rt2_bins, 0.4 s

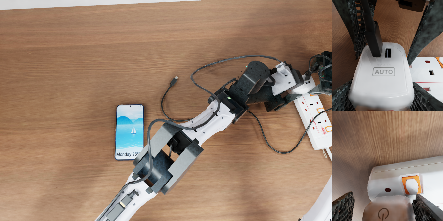R 434 -386 45, 12 29 -95, -99 12 -9, 57. L 422 -332 40, 20 -93 -30, -98 -21 -1, 50. Camera 44 44 906, 35 -2 -93, -6 -100 0

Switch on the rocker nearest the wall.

0 122 128 111 127 137 128 94 128 128 128 128 128 128 153
